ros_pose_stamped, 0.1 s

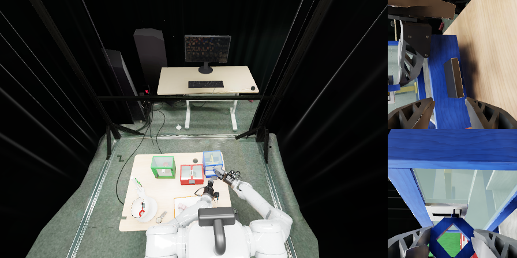R 477 -94 121, 65 76 0, 0 1 -100, 40. L 423 -66 63, 86 -31 -41, -39 14 -91, 30. Camera -57 72 1274, 64 -1 -77, -3 -100 -1
right_pose: {position: {x: 0.4770, y: -0.0937, z: 0.1214}, orientation: {x: -0.661, y: 0.246, z: -0.243, w: 0.666}}
right_gripper: {position: 0.0399}
left_pose: {position: {x: 0.4227, y: -0.0664, z: 0.0625}, orientation: {x: -0.484, y: 0.686, z: -0.445, w: 0.311}}
left_gripper: {position: 0.0301}

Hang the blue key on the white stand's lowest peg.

right_pose: {position: {x: 0.4777, y: -0.0927, z: 0.1174}, orientation: {x: -0.661, y: 0.246, z: -0.243, w: 0.666}}
right_gripper: {position: 0.0000}
left_pose: {position: {x: 0.4151, y: -0.0527, z: 0.0890}, orientation: {x: -0.458, y: 0.683, z: -0.477, w: 0.310}}
left_gripper: {position: 0.0305}
